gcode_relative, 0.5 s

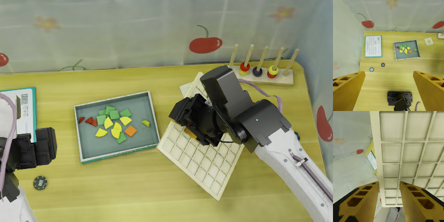R 286 -11 258, 31 55 -77, -45 -63 -63, 39. L 243 315 356, 57 0 -82, 1 -100 0, 94. Camera -55 58 1110, 40 -4 -92, -10 -99 0

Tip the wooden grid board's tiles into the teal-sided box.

T1 G91 G1 X-26.7 Y-26.1 Z-45.6 A-12.2 B6.0 C13.7 S0.0
